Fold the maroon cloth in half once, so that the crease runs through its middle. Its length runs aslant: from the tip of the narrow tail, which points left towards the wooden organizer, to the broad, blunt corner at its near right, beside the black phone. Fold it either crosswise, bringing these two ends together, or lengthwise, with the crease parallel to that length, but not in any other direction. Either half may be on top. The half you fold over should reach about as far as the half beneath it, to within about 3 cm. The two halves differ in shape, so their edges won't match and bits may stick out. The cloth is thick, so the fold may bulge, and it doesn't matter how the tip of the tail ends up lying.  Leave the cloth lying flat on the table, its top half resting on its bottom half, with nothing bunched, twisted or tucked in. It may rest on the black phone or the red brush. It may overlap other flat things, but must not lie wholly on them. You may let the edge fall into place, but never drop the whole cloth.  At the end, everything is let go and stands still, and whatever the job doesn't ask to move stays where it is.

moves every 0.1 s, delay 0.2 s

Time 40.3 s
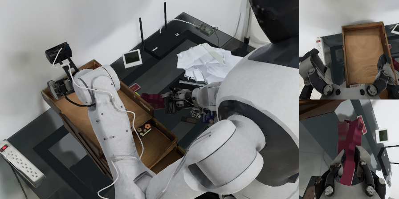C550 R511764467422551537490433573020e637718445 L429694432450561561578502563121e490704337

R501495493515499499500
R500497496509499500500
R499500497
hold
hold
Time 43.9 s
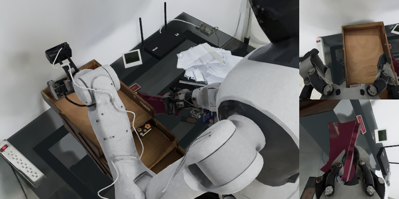C550 R511766468422552536490433574015e637718446 L429694432450561561578502563121e490704337

hold
R500500500500500500507
hold
hold
hold
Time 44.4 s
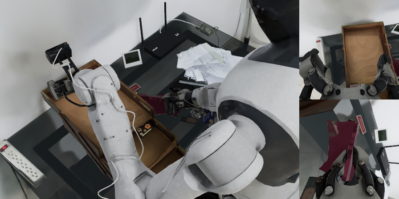C550 R511766468422552536490433574011e637718446 L429694432450561561578502563121e490704337

hold
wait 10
R505494499494501502540
R510487497488502503540
R513484499487503503537
R513484499487504503518
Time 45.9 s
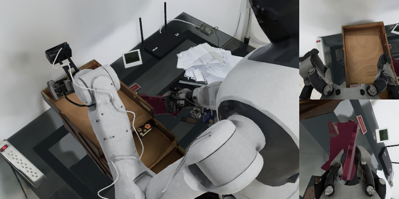C550 R512764467422553533492438578032e639717446 L429694432450561561578502563121e490704337

R513485499487504502507
R513485498487503502500
R513487501486502501540
R514490504485501499540
R514490506486500499528
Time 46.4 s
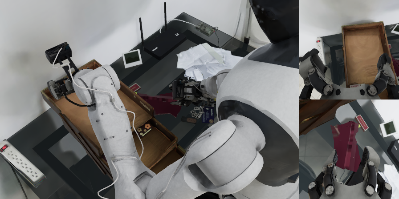C550 R519756465421557522499463593072e646714446 L429694432450561561578502563121e490704337

R513489506486500499509
R514490506485501498500
R513490507485501498500
R508494505492500499500
R503498504
